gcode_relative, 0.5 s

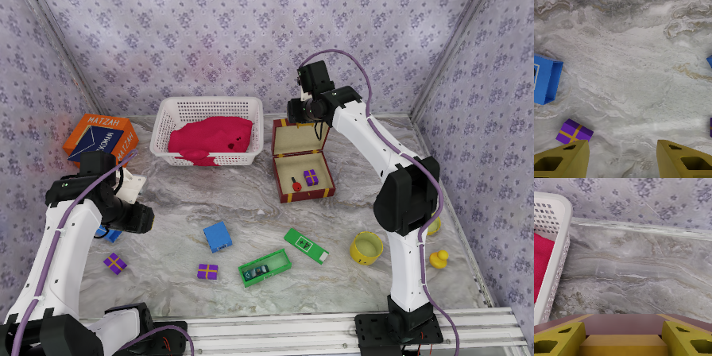R 541 -107 222, 68 9 -73, 11 -99 -1, 46. L 233 322 167, 29 -4 -96, -17 -98 -1, 40. Camera -122 35 848, 57 -4 -82, -4 -100 2

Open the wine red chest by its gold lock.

T1 G91 G1 X0.7 Y0.5 Z0.5 A0.2 B0.2 C-0.1 S65.8
T2 G91 G1 X0.6 Y0.1 Z0.6 A-0.1 B0.0 C0.2 S40.3
